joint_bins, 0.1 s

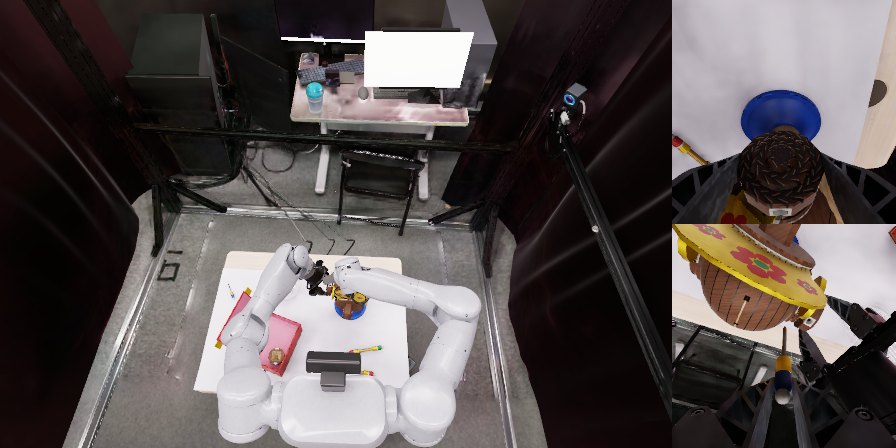R joints -14 -61 -1 -100 -49 -31 65, 464 1 298, 42 15 -89, -34 94 0, 11. L joints 46 -73 -46 -55 -160 -8 78, 473 42 162, -8 -48 -88, 99 -16 0, 58. Camera -105 -16 1518, 54 3 -84, 4 -100 -1

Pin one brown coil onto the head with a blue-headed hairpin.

128 128 128 128 128 128 128 0 128 128 128 128 128 127 128 53
